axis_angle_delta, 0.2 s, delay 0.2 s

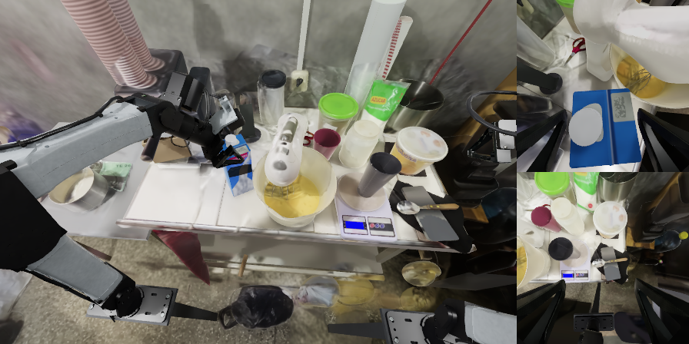R 277 -405 312, 48 0 -88, 0 -100 0, 98. L 377 133 191, 31 -59 -75, -89 -45 -1, 98. Camera -19 9 626, 58 9 -81, 9 -100 -4

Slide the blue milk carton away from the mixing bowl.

right position: 0.0 0.0 0.0
left position: -0.3 0.1 -2.2; rotation: 0.48 0.68 0.56 3.5; gripper: 9.7
